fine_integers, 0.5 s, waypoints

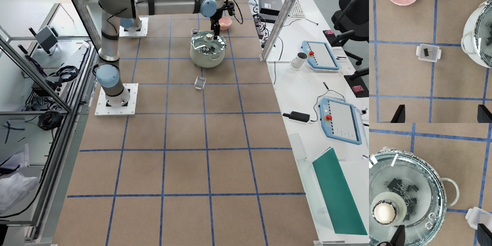R 607 -90 266, 4 0 -100, 10 -100 1, 88. L 478 245 370, -1 -2 -100, 4 -100 2, 88. Camera 429 -1113 1015, 0 48 -88, 100 0 0
60690,-8985,26564,31335,1523,679,8815,47799,24463,37031,31196,565,-90,8820

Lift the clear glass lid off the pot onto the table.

59744,676,22877,31368,1528,-4,8815,47799,24463,37031,31196,565,-90,8820
